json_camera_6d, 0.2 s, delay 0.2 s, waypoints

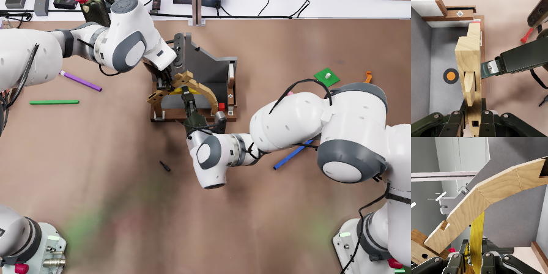R -69 -154 1153, -28 -86 42, -1 44 90, 20. L -118 -172 1130, 23 44 87, -1 89 -45, 19. Camera 1147, 1 -45 -89
{"right": {"position": [-0.069, -0.154, 1.153], "rotation": [0.961, -0.244, 0.131, -0.010, 0.441, 0.898], "gripper": 0.020}, "left": {"position": [-0.118, -0.172, 1.130], "rotation": [0.972, -0.099, -0.212, -0.008, 0.891, -0.454], "gripper": 0.019}}

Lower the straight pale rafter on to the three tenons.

{"right": {"position": [-0.069, -0.153, 1.152], "rotation": [0.963, -0.239, 0.122, -0.005, 0.438, 0.899], "gripper": 0.020}, "left": {"position": [-0.112, -0.169, 1.134], "rotation": [0.968, -0.112, -0.225, -0.003, 0.891, -0.455], "gripper": 0.000}}
